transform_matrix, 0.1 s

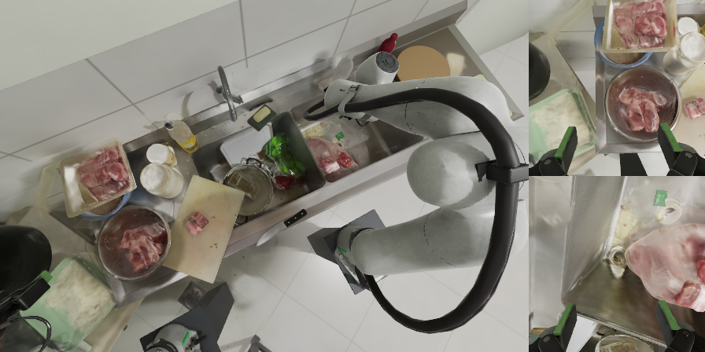R 511 -563 381, 19 7 -98, -95 -26 -20, 90. L 351 435 694, 50 -2 -87, -2 -100 0, 91. Camera 209 -92 1282, 19 -10 -98, -46 -89 0
right matrix: 0.264 -0.946 0.188 0.511 -0.964 -0.256 0.067 -0.563 -0.015 -0.199 -0.980 0.381; gripper: 0.090
left matrix: 0.866 -0.024 0.499 0.351 -0.019 -1.000 -0.016 0.435 0.500 0.004 -0.866 0.694; gripper: 0.091

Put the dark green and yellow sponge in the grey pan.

right matrix: 0.290 -0.921 0.260 0.528 -0.957 -0.278 0.084 -0.476 -0.005 -0.273 -0.962 0.381; gripper: 0.091
